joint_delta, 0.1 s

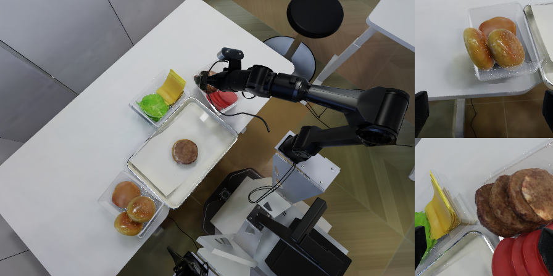R joints 15 78 -53 -15 27 69, 368 -215 146, 68 4 -74, -48 -73 -49, 99. L joints -6 -1 -27 5 69 -6, 94 293 156, 80 4 -60, 0 -100 -7, 100. Camera 143 42 745, 16 -17 -97, -73 -68 0

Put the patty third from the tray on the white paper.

R491551438481589599501
